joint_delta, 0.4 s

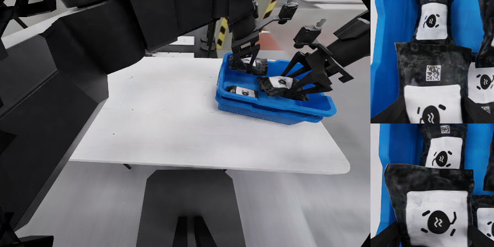R joints -96 71 92 -109 -95 39 72, 460 -264 123, 8 36 -93, 98 -21 0, 63. L joints 88 4 -82 54 88 -47 -64, 577 -188 126, -12 -52 -84, -97 25 -2, 57. Torso joints 171. Base. Camera 216 28 331, 50 0 -87, 0 -100 0

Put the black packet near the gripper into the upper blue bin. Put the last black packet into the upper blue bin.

R514525523531551542455459 L471523501468458476531459 B500500499
